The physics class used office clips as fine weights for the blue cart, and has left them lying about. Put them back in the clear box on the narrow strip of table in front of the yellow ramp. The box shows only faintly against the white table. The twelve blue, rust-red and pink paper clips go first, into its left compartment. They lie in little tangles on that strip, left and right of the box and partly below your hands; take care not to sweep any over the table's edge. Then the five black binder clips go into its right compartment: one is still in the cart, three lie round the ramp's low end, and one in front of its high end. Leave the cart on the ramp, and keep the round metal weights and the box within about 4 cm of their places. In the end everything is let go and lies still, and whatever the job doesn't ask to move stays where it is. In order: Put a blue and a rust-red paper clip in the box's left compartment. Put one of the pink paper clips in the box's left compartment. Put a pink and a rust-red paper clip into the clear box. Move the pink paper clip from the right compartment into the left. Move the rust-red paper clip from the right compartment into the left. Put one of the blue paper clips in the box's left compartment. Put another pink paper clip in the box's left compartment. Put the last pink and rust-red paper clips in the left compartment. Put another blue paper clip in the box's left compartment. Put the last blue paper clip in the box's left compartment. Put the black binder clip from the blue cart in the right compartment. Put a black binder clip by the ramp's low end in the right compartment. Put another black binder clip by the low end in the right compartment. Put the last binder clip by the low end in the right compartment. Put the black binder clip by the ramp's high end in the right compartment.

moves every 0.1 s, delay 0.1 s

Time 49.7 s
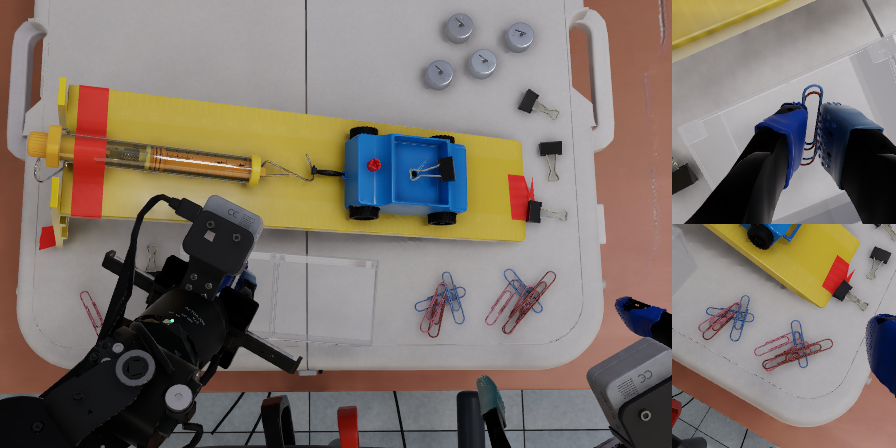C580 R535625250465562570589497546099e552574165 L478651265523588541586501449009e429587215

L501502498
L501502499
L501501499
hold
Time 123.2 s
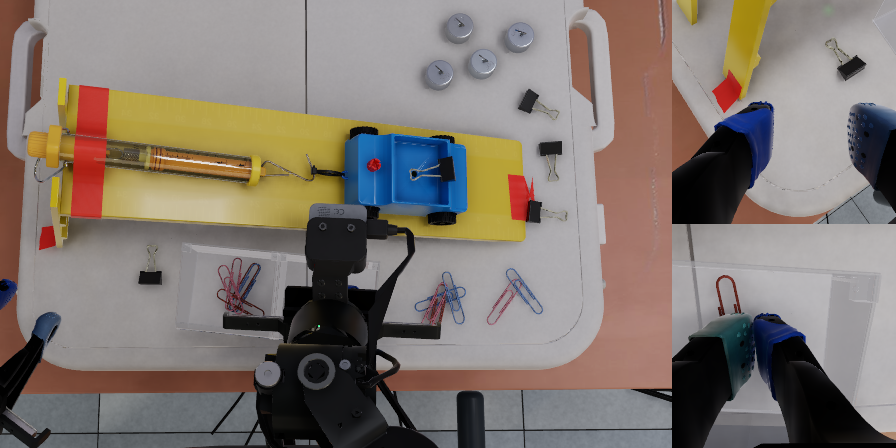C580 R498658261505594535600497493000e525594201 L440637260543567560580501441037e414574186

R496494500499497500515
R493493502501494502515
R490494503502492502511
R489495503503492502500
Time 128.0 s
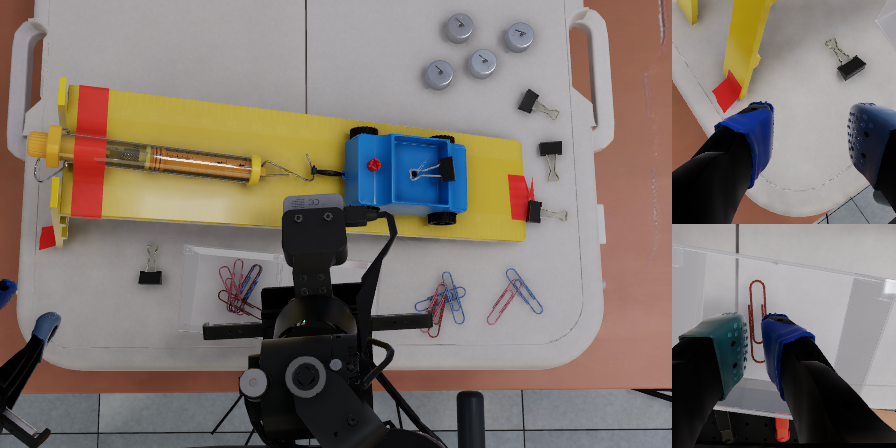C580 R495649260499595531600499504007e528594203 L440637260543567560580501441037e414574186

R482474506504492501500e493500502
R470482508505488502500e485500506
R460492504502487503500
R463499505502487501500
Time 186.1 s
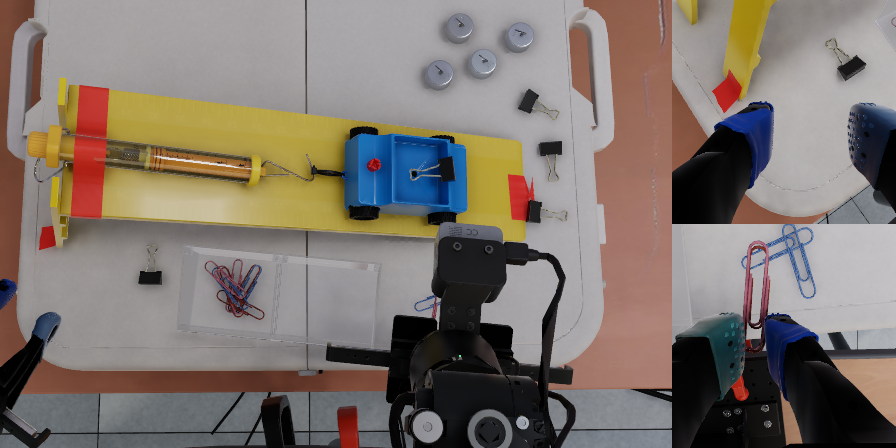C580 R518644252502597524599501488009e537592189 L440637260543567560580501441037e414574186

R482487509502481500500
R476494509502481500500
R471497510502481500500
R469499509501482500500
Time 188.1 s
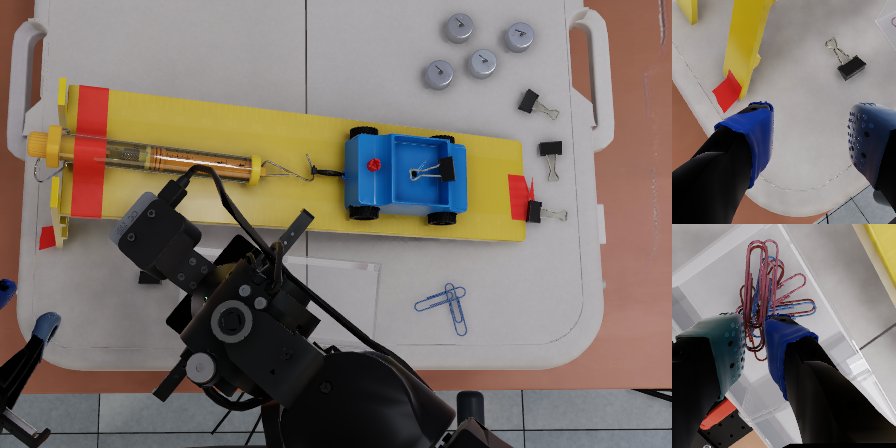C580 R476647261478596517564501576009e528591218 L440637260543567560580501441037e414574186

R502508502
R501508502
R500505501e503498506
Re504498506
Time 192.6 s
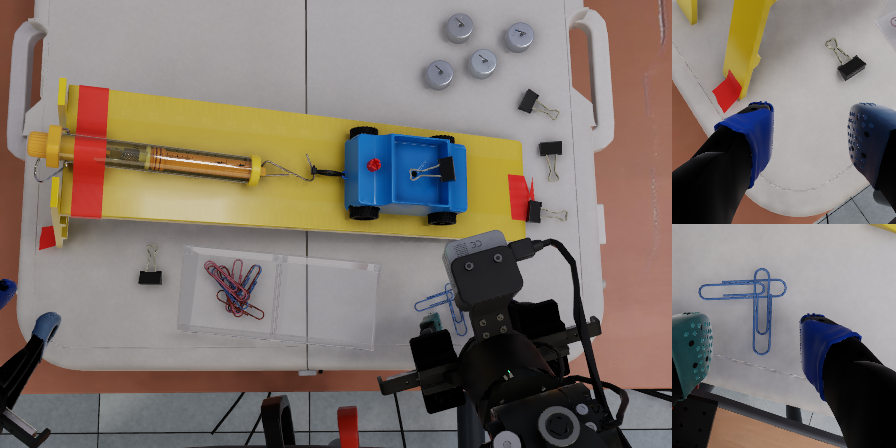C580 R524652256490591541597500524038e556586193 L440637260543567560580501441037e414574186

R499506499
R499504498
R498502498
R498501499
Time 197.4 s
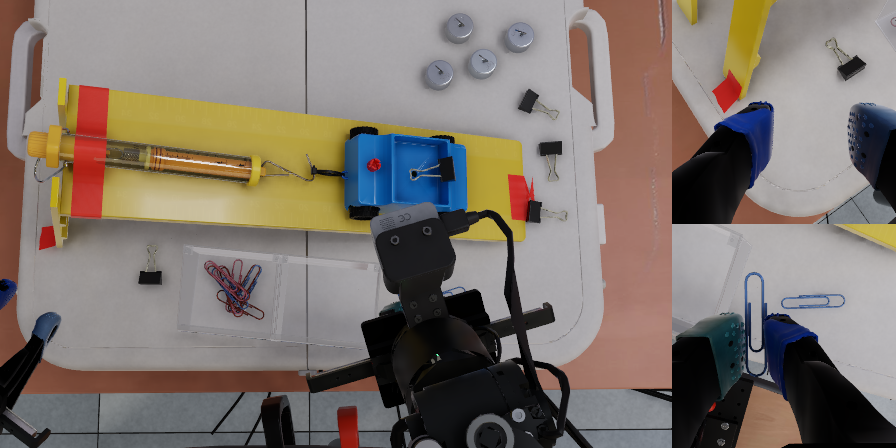C580 R510638257492594534596499526009e551589200 L440637260543567560580501441037e414574186

R461499506498498500500e465512512
R460499506498498500500e462510510
R459500504497498501500
R461499506498497500500
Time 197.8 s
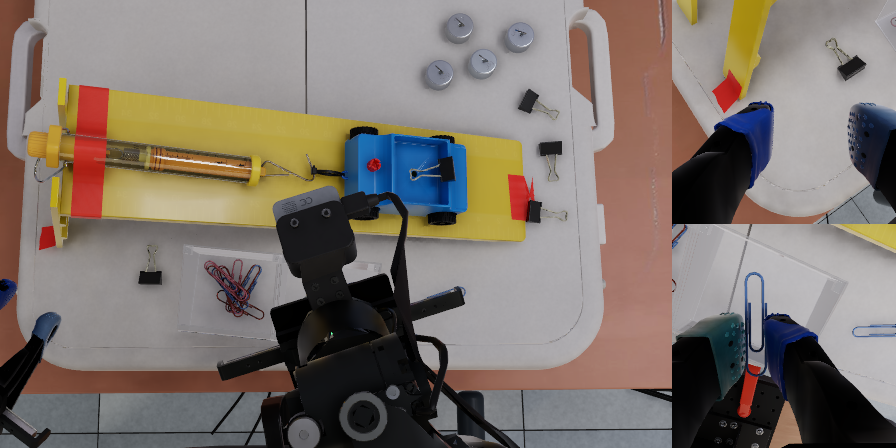C580 R496638259491595530596500528009e538593205 L440637260543567560580501441037e414574186

R461499506498497500500
R462499505498497500500
R469508504
R478515503499498499500
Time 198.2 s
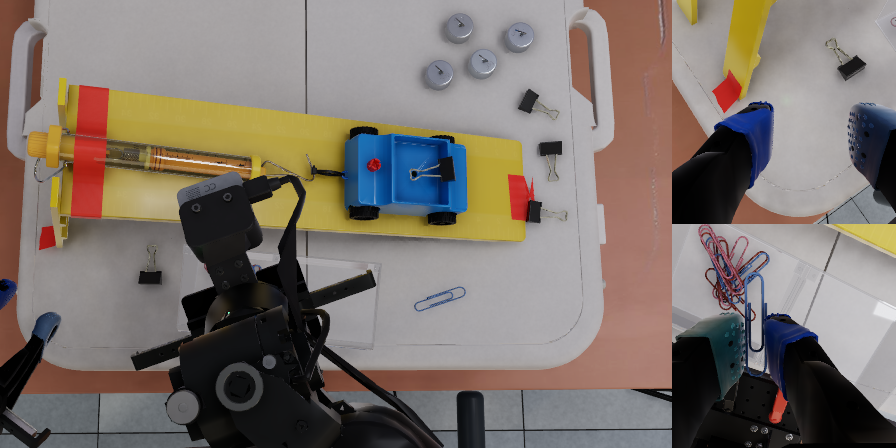C580 R483638260490596527595501531009e528593210 L440637260543567560580501441037e414574186

R485517501
R490509501
R495509501
R497510501
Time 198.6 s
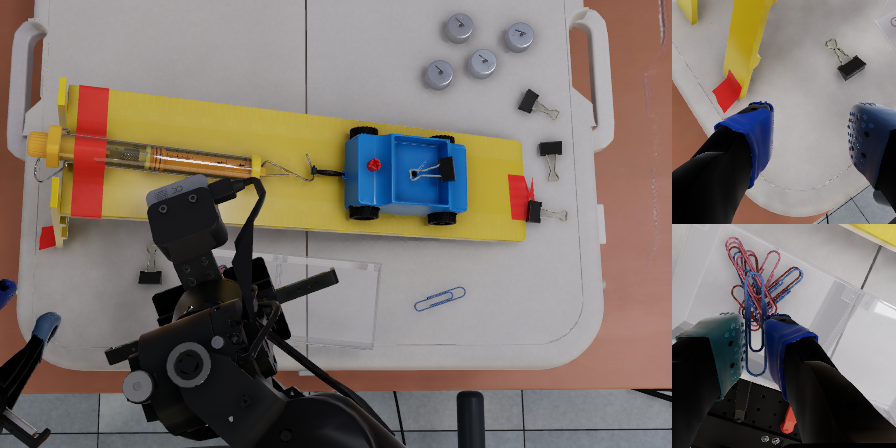C580 R477644261491596526595500532009e522592212 L440637260543567560580501441037e414574186

R499511499
R498509499e501499506
R498508500e501498507
R501507503
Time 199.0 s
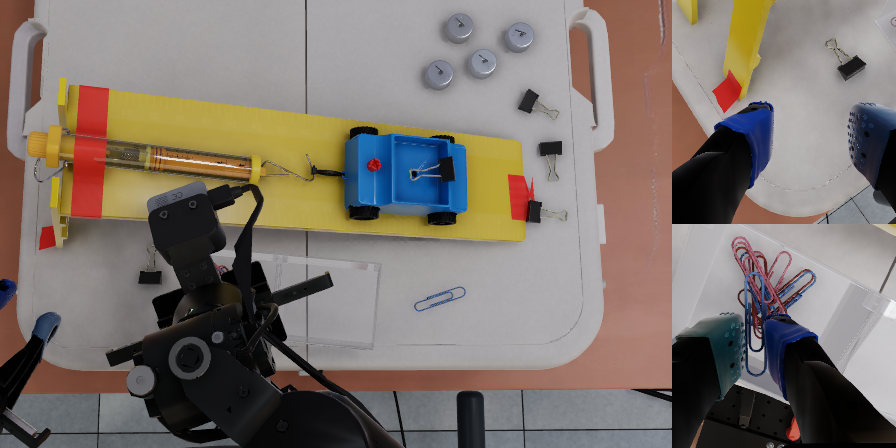C580 R475648261490596525595502532009e521592213 L440637260543567560580501441037e414574186

R501507502
R500507500
R500504500
R498501500
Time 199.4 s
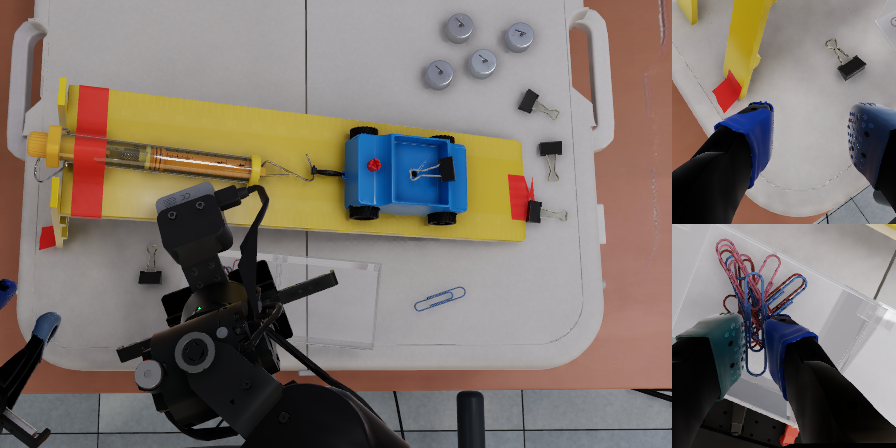C580 R477651261492596526595500532009e521592214 L440637260543567560580501441037e414574186

R497500500
R497500500
R498500500
R498500500
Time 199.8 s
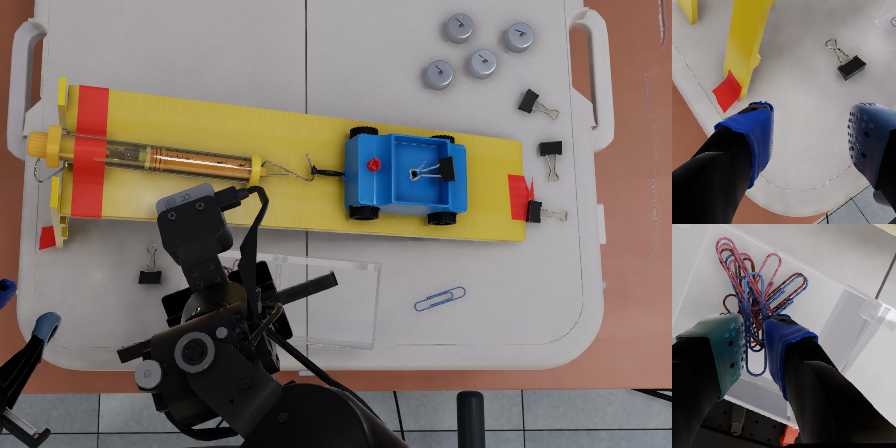C580 R476651261491596526595500532009e521592214 L440637260543567560580501441037e414574186

hold
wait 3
R500500500499500500508
R500500500499500500508
R500500500500500500505
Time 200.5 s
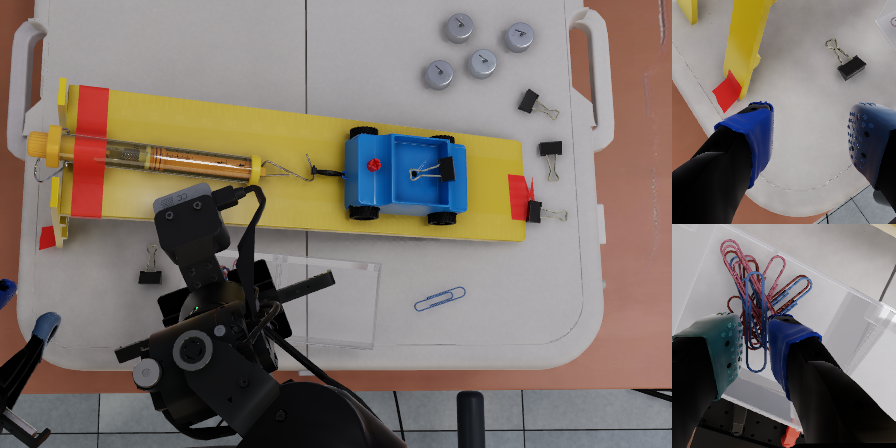C580 R476651261491596526595500532013e521592214 L440637260543567560580501441037e414574186

hold
hold
hold
R503480500500496501500
R507461500501493502500
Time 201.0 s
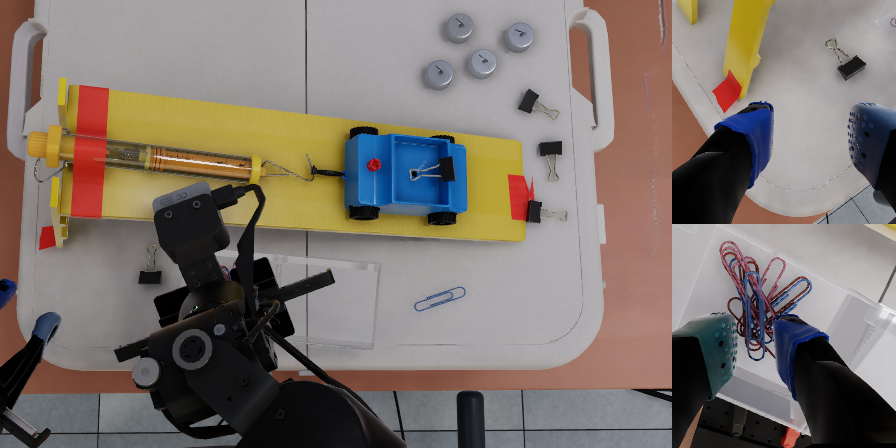C580 R476650261491597524594501533016e522592214 L440637260543567560580501441037e414574186

R512467505504487504500
R517485504504483504500
R525497501503483503506
R527499501503483504506
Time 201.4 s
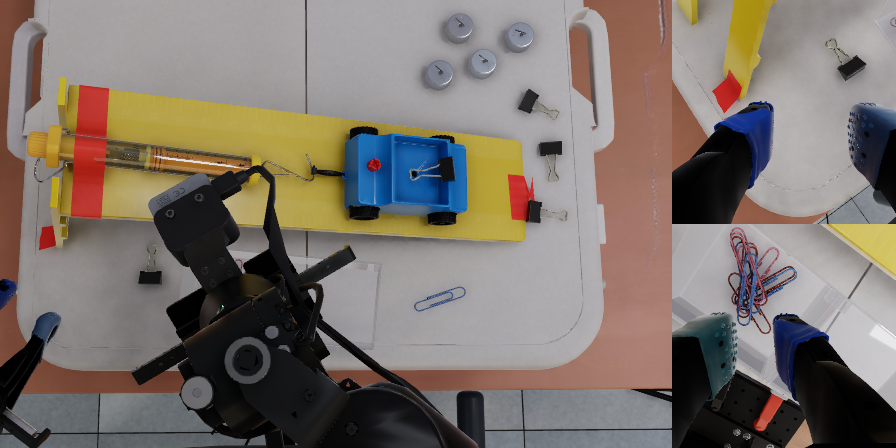C580 R480640261480595524585505552017e532592214 L440637260543567560580501441037e414574186

R528500501503483504506
R528501500503483503500
R528500500503483503505
R528500500502483503500
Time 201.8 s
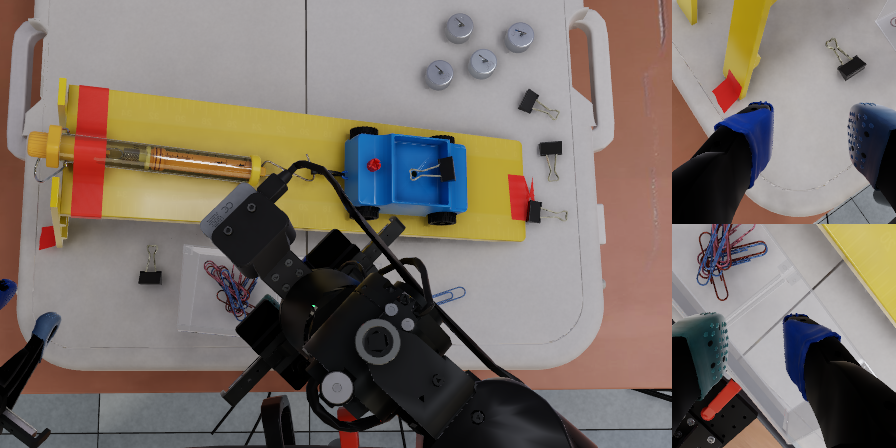C580 R489640261470593522571507570024e543590213 L440637260543567560580501441037e414574186

R528500502502483503505
R528499503503483504500
R529500503503484503500
R530501502503484502500
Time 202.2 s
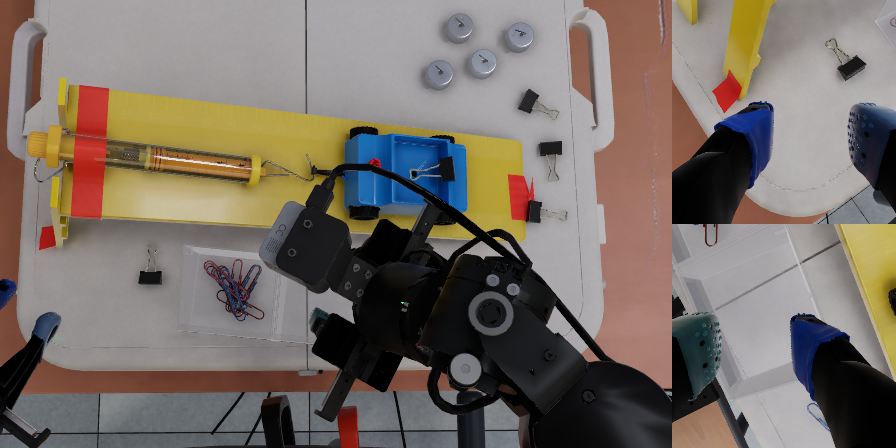C580 R497640260458589515548509587030e554586213 L440637260543567560580501441037e414574186

R529500502503484503505
R530501502502484503505
R530501502502483503506e523469521
R529501502502483503500e524459532
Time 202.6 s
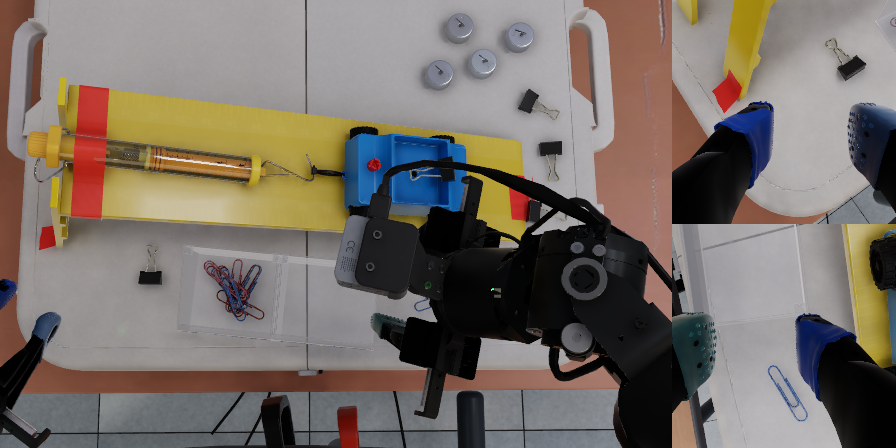C580 R508640259447585505522508597036e562579215 L440637260543567560580501441037e414574186

R532503504505483500505
R530504506508484499500
R520507504506488501500
R514510502503491502500
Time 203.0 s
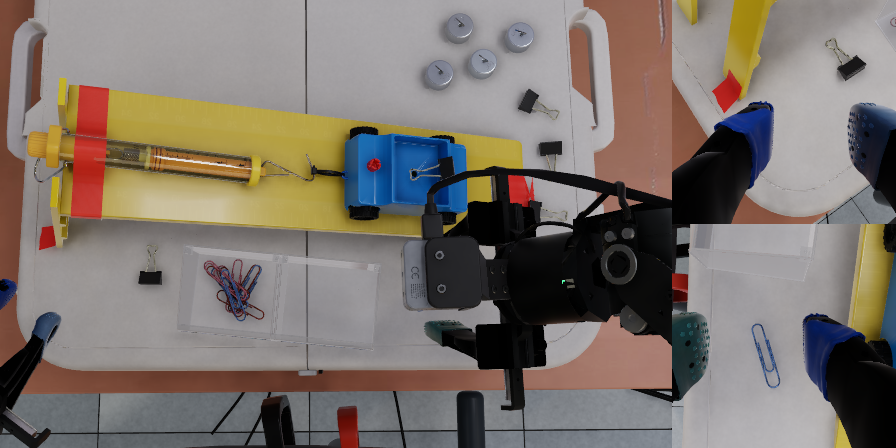C580 R517641259443582498498501600041e568568224 L440637260543567560580501441037e414574186

R510512501503492502500
R507512501503491502500
R504514500501492501500
R501515500499493501500
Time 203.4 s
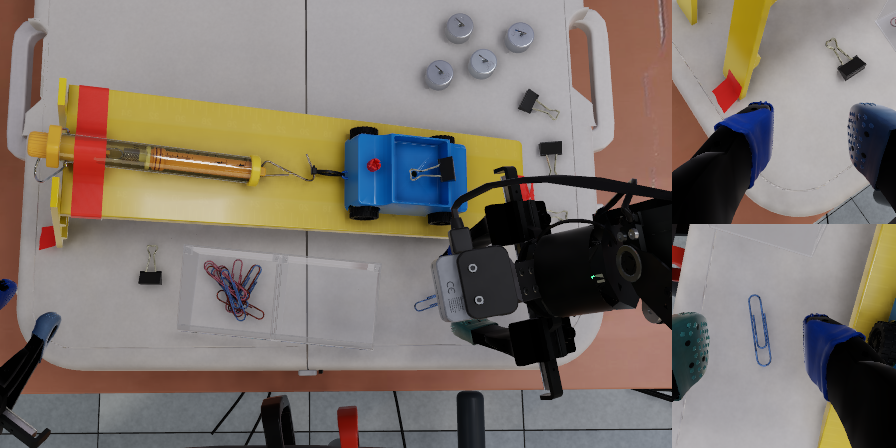C580 R521645260442581494484496599041e566568226 L440637260543567560580501441037e414574186

R499514499498494501500
R500510499498497500500
R500508499498497500500
R500508499499497500500
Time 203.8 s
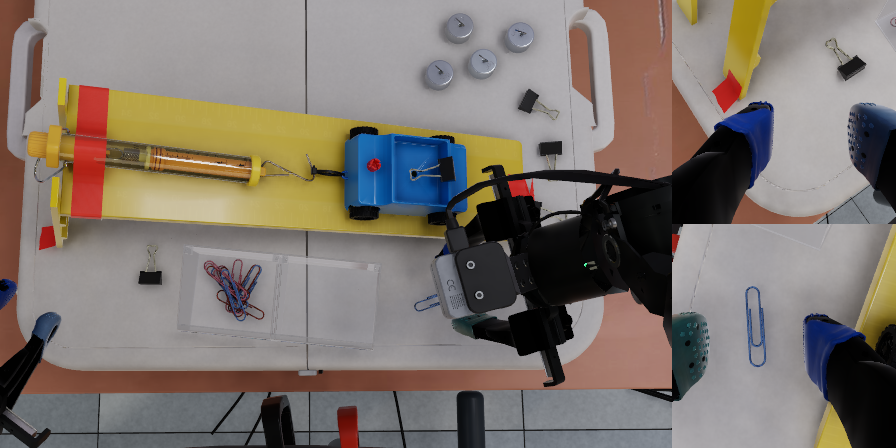C580 R521650260441580488477498597041e561572229 L440637260543567560580501441037e414574186

R500509499499497500500
R500508498499496500500
R500508499499496500500
R499507499499497500500e488510500
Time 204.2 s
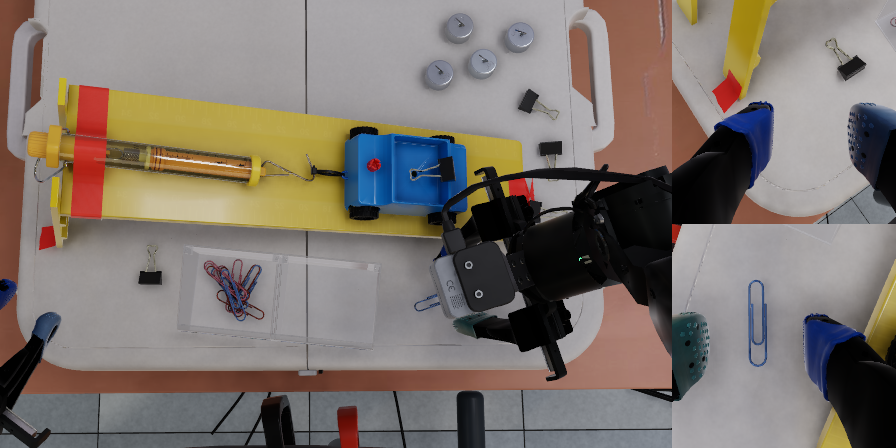C580 R522652260442580484472499596041e557574231 L440637260543567560580501441037e414574186

R499505499e493507498
R497501499
hold
hold
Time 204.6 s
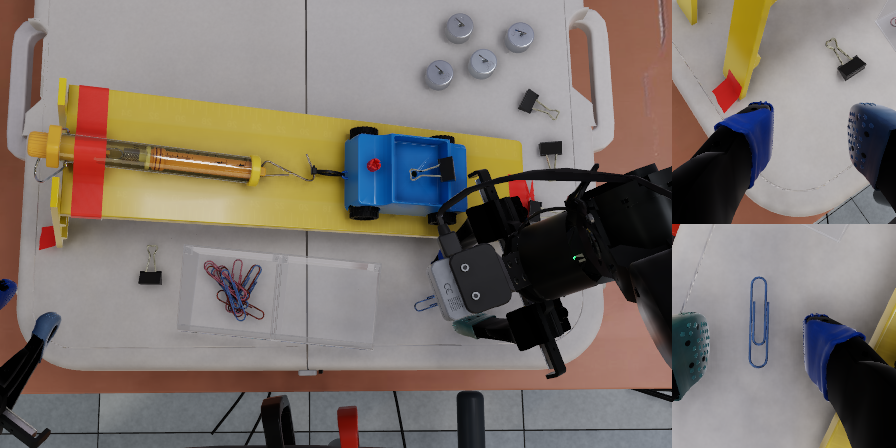C580 R522654259443580482469499595041e554576231 L440637260543567560580501441037e414574186

hold
R501506500500501500481
R502511501500502500481
R502511500499501500490
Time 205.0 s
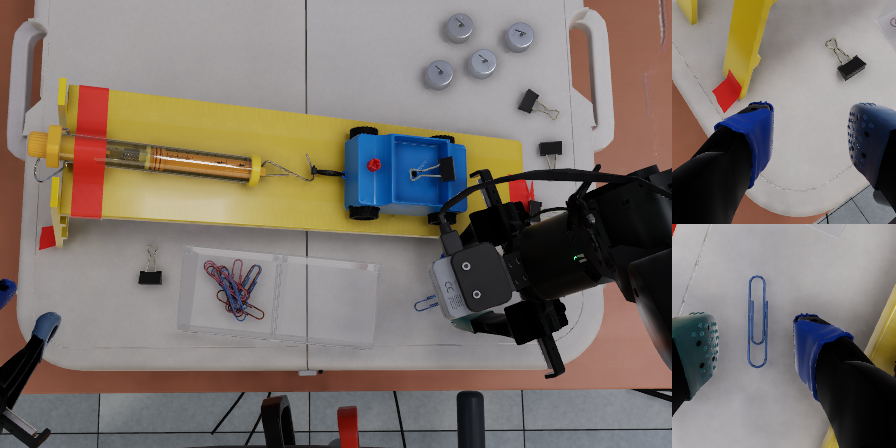C580 R522655260442580483470500596033e554576231 L440637260543567560580501441037e414574186

R501508499
R500506499
R500505500e491506498
R500505500
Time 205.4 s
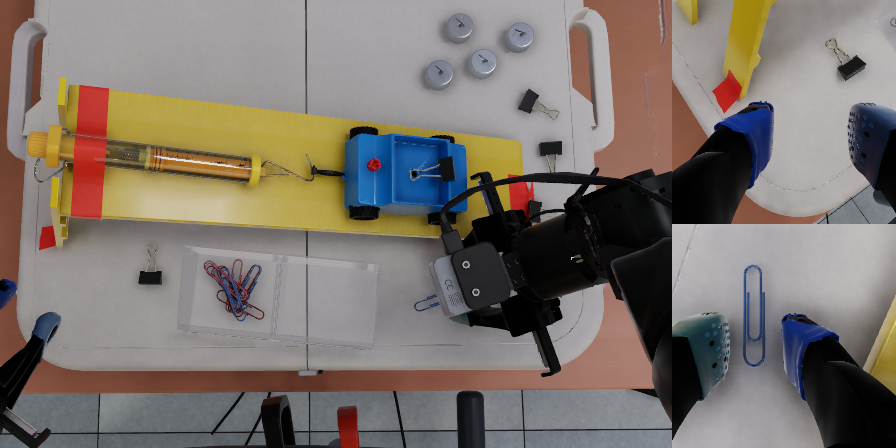C580 R522658260442580482471500596023e548578233 L440637260543567560580501441037e414574186

R498505500
R500504498500500499486e495503499
R501504498501499498486
R502505497501499498493
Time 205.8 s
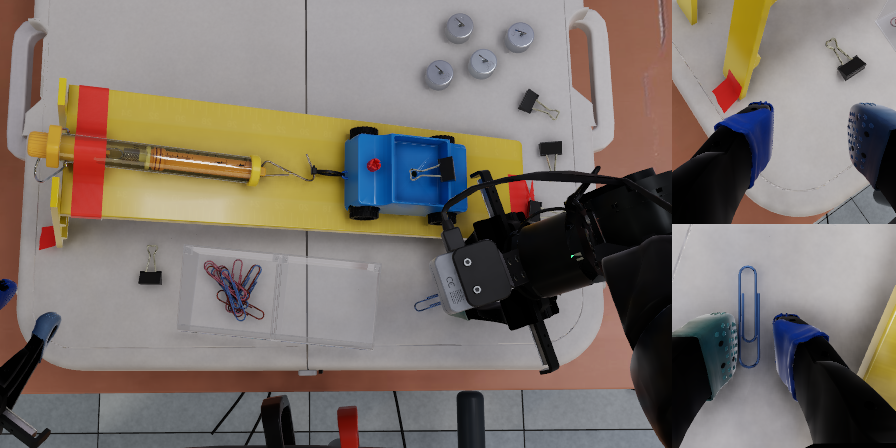C580 R521658260440578483472499596013e545579233 L440637260543567560580501441037e414574186

R502504496
R503504497
R503505497
R502503495498507497500
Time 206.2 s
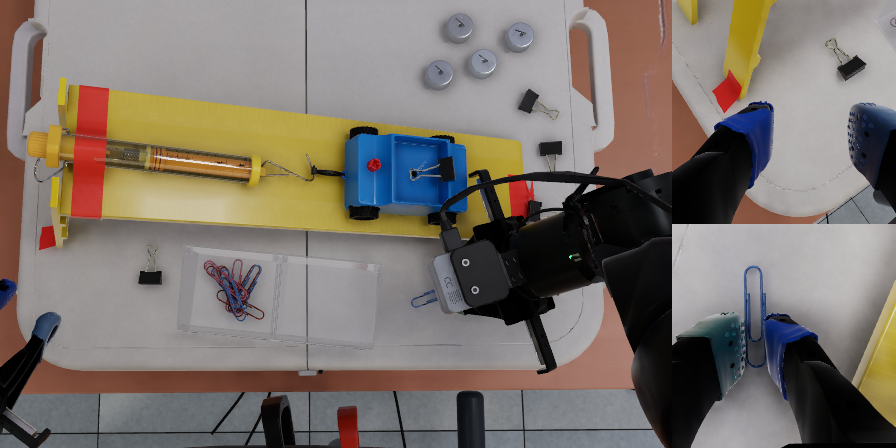C580 R521658260440578484473499596009e546580232 L440637260543567560580501441037e414574186

R501502493497513495500
R502503489498515496500
R502503487499515497500
R503503486499514497500
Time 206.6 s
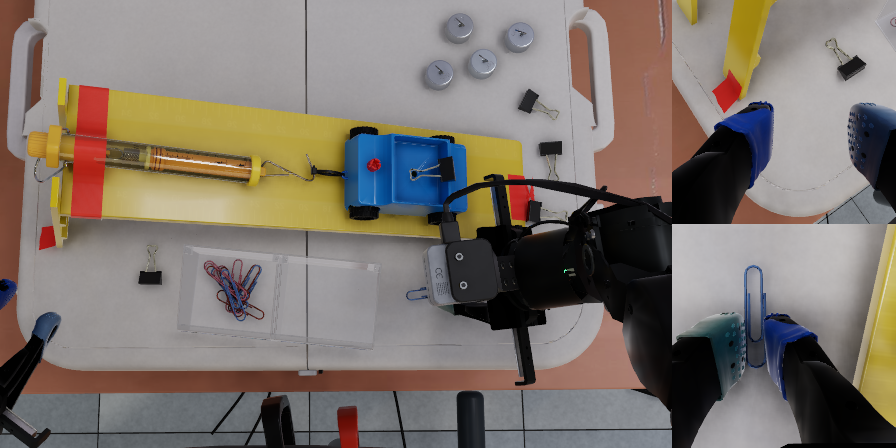C580 R520658261440580496494501600008e554579226 L440637260543567560580501441037e414574186

R502503487498516497500
R501503488498517497500
R501503488499517497500
R501503488498516498500e512497484
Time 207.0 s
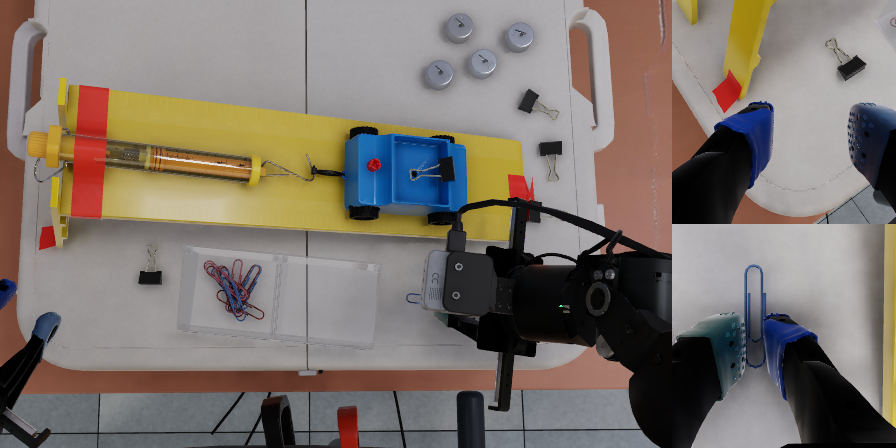C580 R520658259444582510519501598008e560580217 L440637260543567560580501441037e414574186

R500503487498516498500e511495488
R501503488498515496500
R500503487497515497500
R500503488497516498500
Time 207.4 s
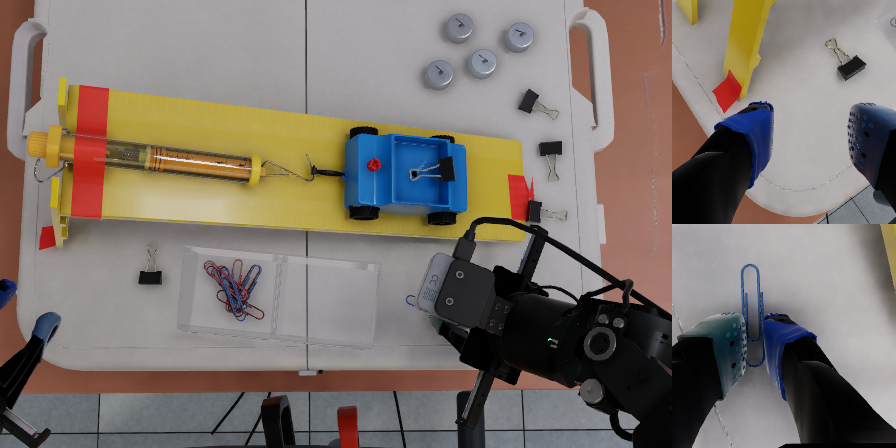C580 R520658257450583523543501590008e563580211 L440637260543567560580501441037e414574186

R500503488498517498500
R499503488498517498500
R499503487497516498500
R498503487496516498500
